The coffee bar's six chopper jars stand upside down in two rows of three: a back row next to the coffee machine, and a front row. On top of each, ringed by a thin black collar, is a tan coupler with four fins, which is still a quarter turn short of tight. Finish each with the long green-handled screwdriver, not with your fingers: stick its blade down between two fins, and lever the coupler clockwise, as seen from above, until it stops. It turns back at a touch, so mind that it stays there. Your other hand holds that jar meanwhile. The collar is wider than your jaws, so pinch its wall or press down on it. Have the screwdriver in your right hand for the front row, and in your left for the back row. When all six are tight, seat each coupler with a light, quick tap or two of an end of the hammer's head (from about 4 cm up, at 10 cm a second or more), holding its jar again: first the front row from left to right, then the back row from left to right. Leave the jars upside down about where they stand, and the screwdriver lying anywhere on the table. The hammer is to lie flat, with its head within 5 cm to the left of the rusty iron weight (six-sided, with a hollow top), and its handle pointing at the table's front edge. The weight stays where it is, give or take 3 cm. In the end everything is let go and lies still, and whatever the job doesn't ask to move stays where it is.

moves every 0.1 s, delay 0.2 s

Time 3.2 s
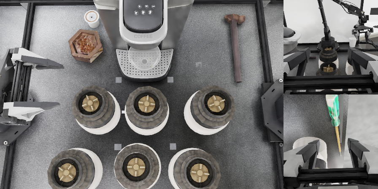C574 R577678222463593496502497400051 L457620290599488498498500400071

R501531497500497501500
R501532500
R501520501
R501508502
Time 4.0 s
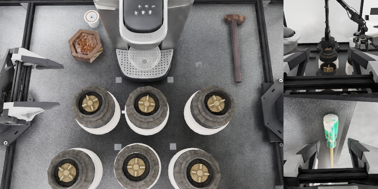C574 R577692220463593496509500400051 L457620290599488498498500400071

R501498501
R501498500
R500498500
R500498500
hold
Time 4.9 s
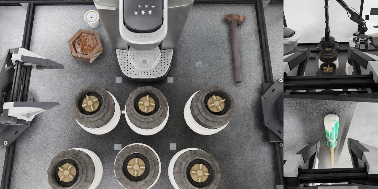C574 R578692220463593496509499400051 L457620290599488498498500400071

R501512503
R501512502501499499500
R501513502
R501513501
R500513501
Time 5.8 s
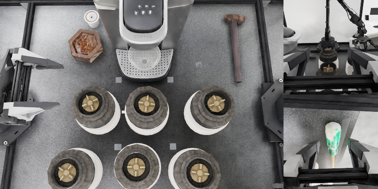C574 R578697221463593496509499400051 L457620290599488498498500400071

R500511502
R500508502
R499506501
R499504502501500500460
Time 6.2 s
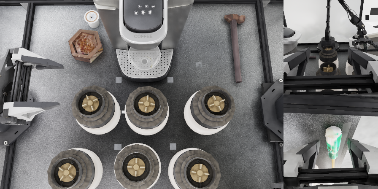C574 R578699221463593496509499400051 L457620290599488498498500400071

R500504502501500500460
R500504501501500500463
R500503501501500500477
R500503501501500500477
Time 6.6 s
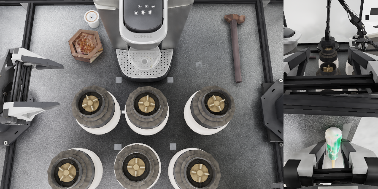C574 R578700221463593496509499400024 L457620290599488498498500400071

R500503501501500500477
R500503502
R500503501
R500503501
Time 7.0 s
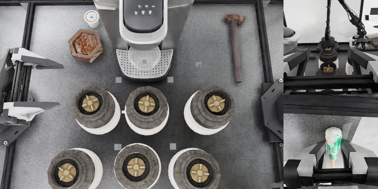C574 R578700221462593496510499400024 L457620290599488498498500400071

R500503501
R500503501
R500503502
R500503502
R500503502
R501503501
R501503501
R500503502
R500503502
R500489501
R501475501
R500452499498501500490
R499436494495502500490
R498428494492505501490
R496427496491507501490
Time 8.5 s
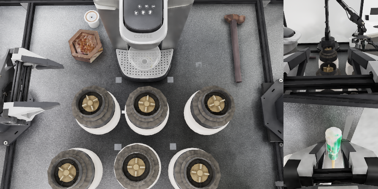C574 R579688222463593497509500400024 L457620290599488498498500400071

R492427499487513501490
R488427502483518501490
R484432505480523501490
R482436506478525501490
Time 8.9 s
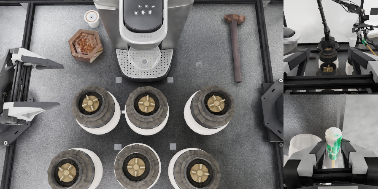C574 R577665223462592491495488401024 L457620290599488498498500400071

R481443507477525501490
R480446508476526501490
R480449508476525500490
R481449508476525500490
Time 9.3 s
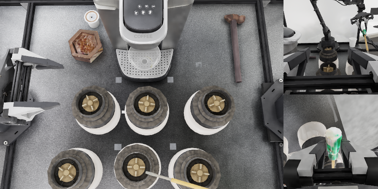C574 R572646227457588481465464413024 L457620290599488498498500400071

R480449508475525500490
R480449508475525500490
R480450508475524500490
R480450509475523499490
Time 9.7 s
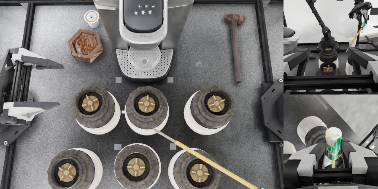C574 R566631231451582471442444441024 L457620290599488498498500400071

R480451509474523499490
R480452509473523499490
R480453509473522499490 L516510489500504504479
R479453509472522500490 L532521479501507509479
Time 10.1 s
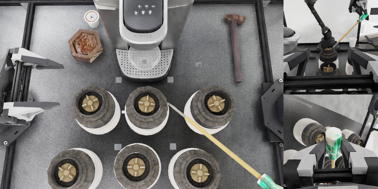C574 R560618235444575464427435478024 L457620290599488498498500400071

R479453510472522500490 L543527470502509512488
R479453510471521499490 L545524466502510511500
R480455510471520499490 L545522466502509511500
R479456511471519499490 L546522467502508510500
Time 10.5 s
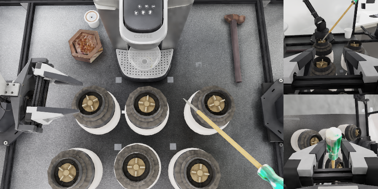C574 R554605239436564459425437519024 L469630283599503490490500401051

R480455511470518500490 L545522466502508510500
R479455511470518500490 L546521466502507510500
R480455511469517500490 L545521466503507510500
R479455512469516500490 L545521466503506510500
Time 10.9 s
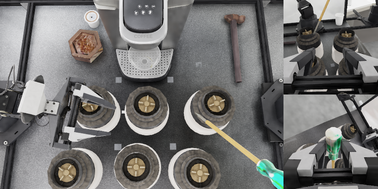C574 R547593244427552455432453556024 L485641273597518482482501402051

R479455513468515500490 L545519467503506509500
R479455513468514500490 L544519466503505509500
R480468512470512501490 L544519466503505509500
R482481510473510501490 L544518466503505509500
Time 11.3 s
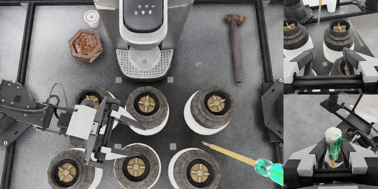C574 R542583248421540453442477578024 L498651264592532478476501403051

R488503506483506501490 L529507476502504505500
R493519502492503501490 L514496487
R496515500497501501490 L504487494
R497504499 L502485495499501497500
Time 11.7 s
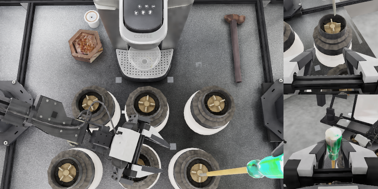C574 R537581251416528453451500587024 L511660255586544475472502404051

R498497500 L501485495499501497500
R498495500 L502485495499501497500
R497496500 L501488496
R497495500 L500489498
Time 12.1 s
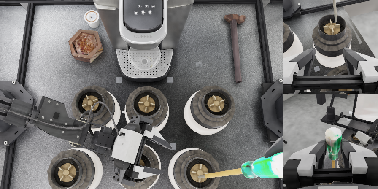C574 R537584251416528453451500587024 L511660255586544475472502404051

R497496500 L500492499
R498498500 L500495500
R499497500 L500498500
R499497500
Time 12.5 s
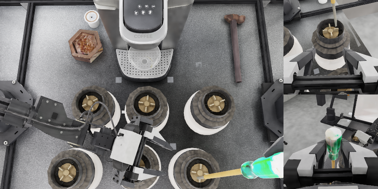C574 R537583251416527453451501587024 L512657254587542474471502404051

R499497500
R500497500
R500498500
hold
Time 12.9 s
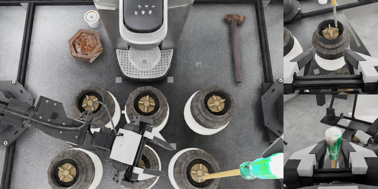C574 R536583251416527453451501587024 L512657254587542474471502404051

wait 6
L512502496501500504500
L524503491503500508500
L532509488504500511500
L532511487504500512500
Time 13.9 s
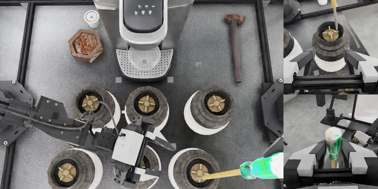C574 R536583251416526453451501587024 L514656254586543475471501404051

L522510491503500509500
L518510493503500508500
L518510493503500507500
L518510494502500506500
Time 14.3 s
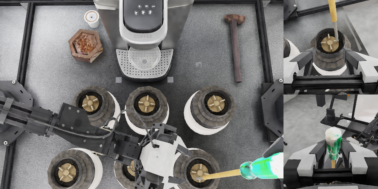C574 R536583251416526453451501587024 L524657250581554477471502404051

L512513496501500504500
L507514497501500503500
L505513498
L503509499
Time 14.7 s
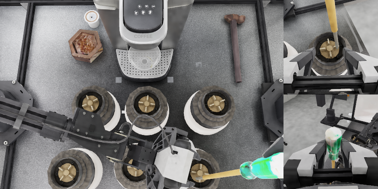C574 R536583251416526453451501587024 L528661248578559478471501404051

L502510500
L501510500
L500512500
L499514501
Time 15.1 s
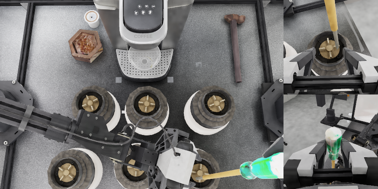C574 R536583251416526453451501587024 L529662248578559478471502404051

L498513501
L498510501
L498509501
L498509501
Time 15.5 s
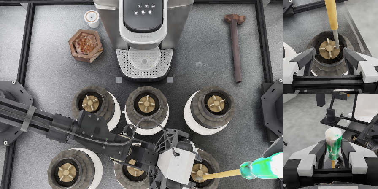C574 R536583251416526453451501587024 L529663248578558478471502404051

L498509501
L498508501
L498508501
L498509501
L498508501
L498507501
L498507501
L498508501
L498507501
L498507501
R501506502 L498507501
R502512503 L498507501
R502512504 L498507501
R501514503 L498507501
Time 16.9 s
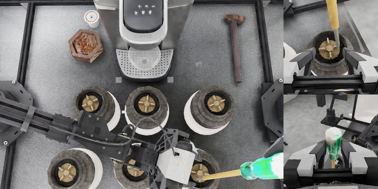C574 R537583251416525453451501587024 L529663248578558477471502404051

R500514502 L498507501
R500515501 L498507501
R500512501 L498507501
R500511501 L498507501
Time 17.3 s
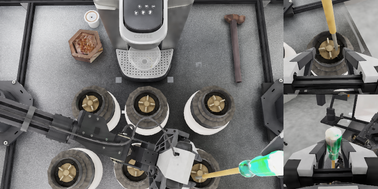C574 R537586251416525453451501587024 L529663248578558477471502404051

R500512500 L498508501
R500513501 L498507501
R500512501 L498507501
R500509501 L498508501
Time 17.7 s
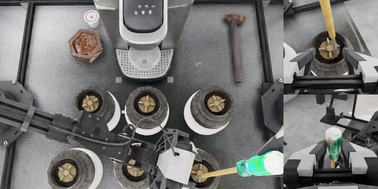C574 R537589251416525453451501587024 L529663248578558477471502404051

R500507500 L498507501
R500505501 L498508501
R500505501 L498507501
R500505501 L498507501
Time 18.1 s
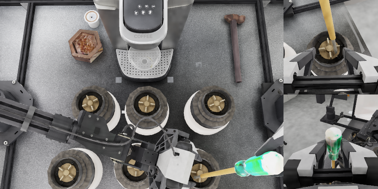C574 R537590251416525453451501587024 L529663248578558477471502404051

R500505501 L498507501
R499504501 L498507501
L498508501
L498507501
L498507501
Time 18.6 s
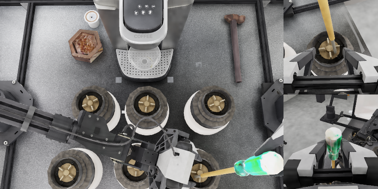C574 R537591251416526453451501587024 L529663248578558477471502404051

L498508501
L498507501
R500498500 L498507501
R500494501501501500490 L498507501
R499496503501502500490 L498508501
R499497505 L498507501
R500496505500502500490 L498507501
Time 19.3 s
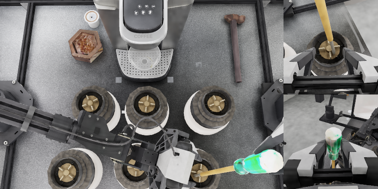C574 R537591252415526454452501588024 L529663248578558477471502404051

R500497506 L498507501
R500496505 L498508501
R499497506500502500490 L498507501
R500497505 L498507501
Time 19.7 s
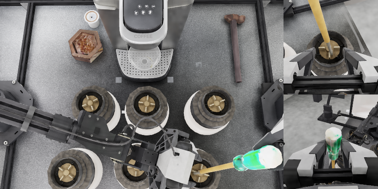C574 R537591254415527455454501589024 L529663248578558477471502404051

R501497504 L498507501
R500497503 L498507501
R500497502 L498508501
R500497501 L498507501
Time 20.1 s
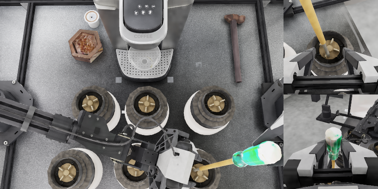C574 R537591255414527457455501589024 L529663248578558477471502404051

R500497501 L498507501
R500497501 L498507501
R500497500 L498508501
R500497500 L498507501
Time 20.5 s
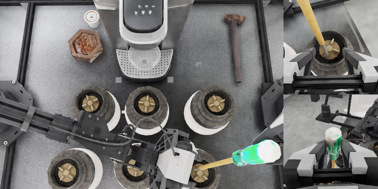C574 R537591255414527457455501589024 L529663248578558477471502404051

L498507501
R500497500 L498507501
R500498500 L498508501
L498507501
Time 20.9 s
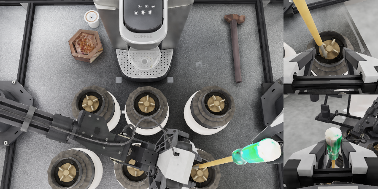C574 R537591255414527457455500590024 L529663248578558477471502404051

L498507501
L498508501
R502499502 L498507501
R504500503 L498507501
R506500503 L498507501
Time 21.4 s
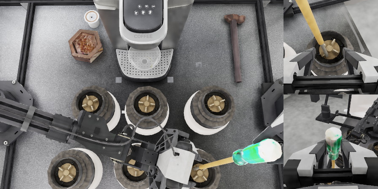C574 R537590255414527457455501589024 L529663248578558477471502404051

R507501503 L498507501
R506503502 L498507501
R505504502 L498507501
R505506501 L498507501
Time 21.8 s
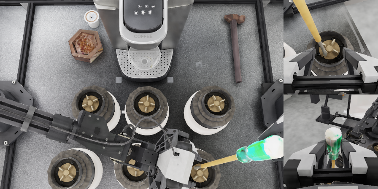C574 R538589256413525457455501590024 L529663248578558477471502404051

R505507500 L498508501
R505507499 L498507501
R505509498 L498507501
R506510497 L498507501
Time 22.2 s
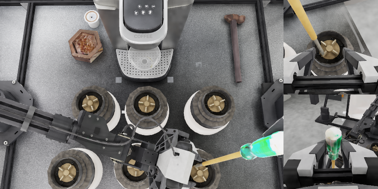C574 R540588258413525458456500590024 L529663248578558477471502404051

R507510497501498498490 L498507501
R505510497 L498507501
R503510497 L498507501
R501510497 L498507501
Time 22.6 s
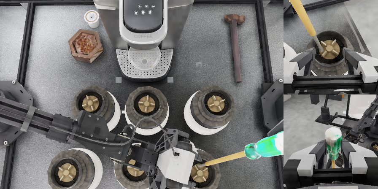C574 R541588258413524457456500590024 L529663248578558477471502404051

R501509497 L498507501
R501509497 L498508501
R501509497 L498507501
R501507498 L498507501
R500505499 L498507501
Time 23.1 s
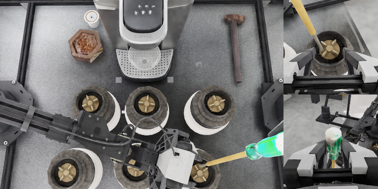C574 R542589257414526457455500589024 L529663248578558477471502404051

R500502499 L498507501
L498507501
L498507501
L498507501
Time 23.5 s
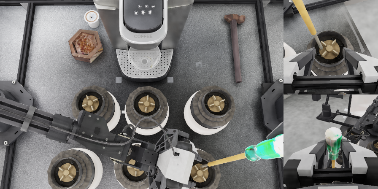C574 R542590257414527456455500589024 L529663248578558477471502404051

R501494501 L498507501
R501488501 L498507501
R502481502 L498507501
R502477502 L498507501
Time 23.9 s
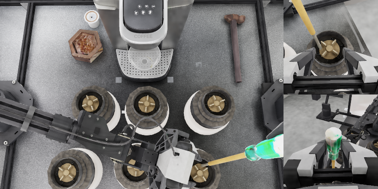C574 R542590257414528456455500589024 L529663248578558477471502404051

R498481496499499501490 L498507501
R495486490499498502490 L498507501
R494491488500497502490 L498507501
R495491489499497502490 L498507501
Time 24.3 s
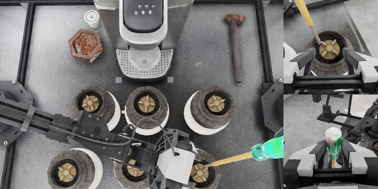C574 R542586256415528456454501589024 L529663248578558477471502404051

R496490492 L498507501
R496490492499498502490 L498507501
R496491491 L498507501
R496491492499498502490 L498507501
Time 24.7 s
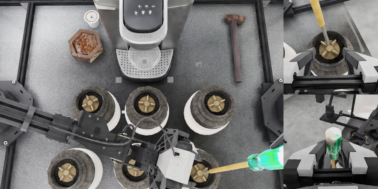C574 R540586253416528453452501588024 L529663248578558477471502404051

R497491493 L498508501
R499490496 L498507501
R500491499 L498508501
R500492500 L498507501
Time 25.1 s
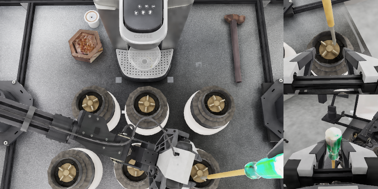C574 R539586250417528452450501587024 L529663248578558477471502404051

R501491501 L498507501
R501491500 L498508501
R500493501 L498507501
R500496500 L498507501
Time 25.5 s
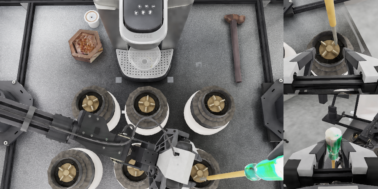C574 R539584250417527452450501586024 L529663248578558477471502404051

R500498501 L498508501
L498507501
L498507501
L498507501
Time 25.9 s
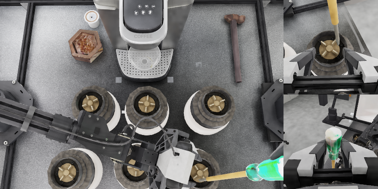C574 R539583250417526451450501586024 L529663248578558477471502404051

R503504501 L498507501
R506509503 L498508501
R504515502 L498507501
R502521501 L498507501
R500523500 L498507501
R500520500 L498507501
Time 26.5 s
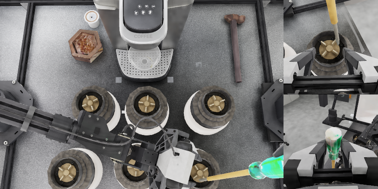C574 R540585251416524451450501586024 L529663248578558477471502404051

R500514500 L498507501
R499510500 L498507501
R496508500 L498507501
R493508501501501498490 L498507501
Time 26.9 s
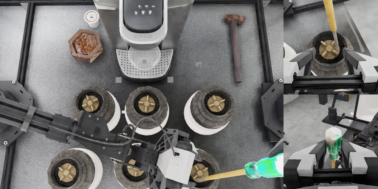C574 R540588251416524451450501586024 L529663248578558477471502404051

R492509504501502498490 L498507501
R493508504501503498490 L498508501
R494507505501503498490 L498507501
R495506504 L498507501
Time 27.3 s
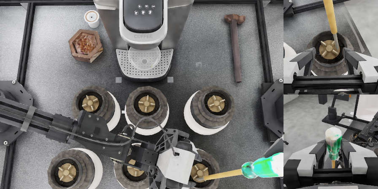C574 R539589251416525452450501587024 L529663248578558477471502404051

R495505504 L498507501
R496504505501502499490 L498507501
R497503505 L498507501
R498503505 L498507501
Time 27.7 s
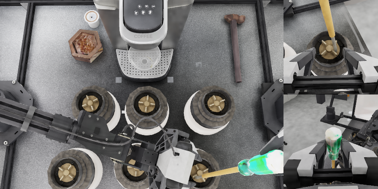C574 R538589252415525453452501588024 L529663248578558477471502404051

R498503506501502499490 L498507501
R499504506 L498508501
R500503507501502499490 L498507501
R500503508501503499490 L498508501
